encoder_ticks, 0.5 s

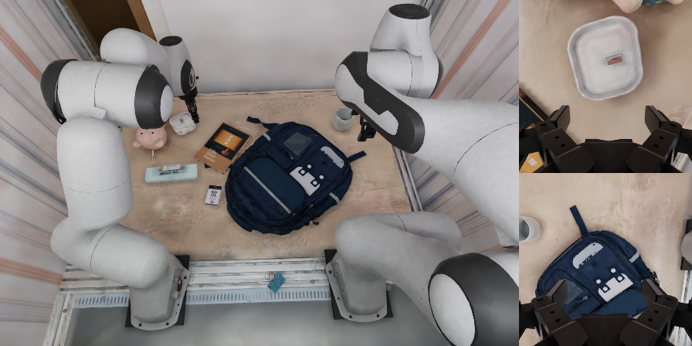R joints 1 -42 0 -153 0 112 46, 327 -300 312, 0 0 -100, -100 0 0, 85. L joints -21 31 15 -112 -11 141 -152, 613 237 67, -1 1 -100, 95 30 -1, 85. Camera -163 -24 951, 48 1 -88, -3 -100 -2
2058,1575,2050,303,2050,3319,2571,85,1811,2397,2215,776,1919,3648,323,85

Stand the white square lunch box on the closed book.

2058,1575,2050,303,2050,3319,2571,85,1788,2432,2237,782,1874,3674,349,85
